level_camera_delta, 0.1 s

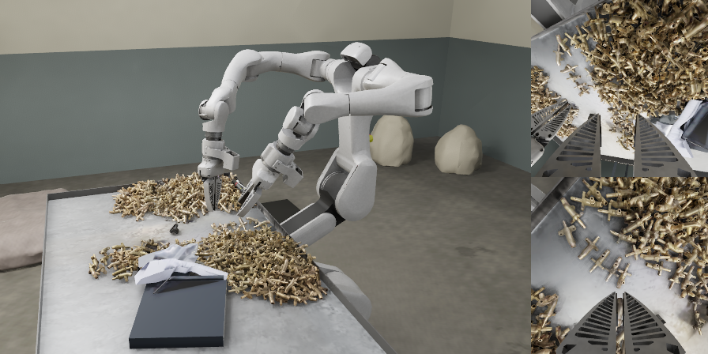R -186 726 1684, -5 99 -12, -49 -13 -86, 9. L -71 636 1483, -52 83 21, 1 25 -97, 56. Camera 804, 0 34 94, 100 0 0

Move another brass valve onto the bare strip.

R497508463496537501491 L500500500500500500501
